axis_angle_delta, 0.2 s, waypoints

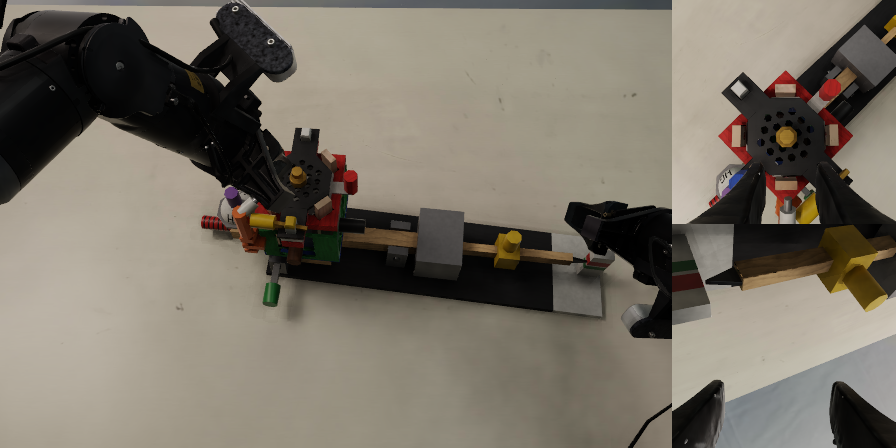R 291 -271 119, 66 35 -66, -5 91 42, 59. L 304 77 230, 27 -42 -87, -79 -61 5, 29. Camera -4 23 705, 44 -2 -90, -1 -100 1

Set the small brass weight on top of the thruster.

right position: 0.0 0.0 0.0; rotation: -0.04 -0.95 -0.32 0.1; gripper: 6.0
left position: -0.1 0.1 0.5; rotation: -0.49 -0.83 0.29 0.7; gripper: 2.9
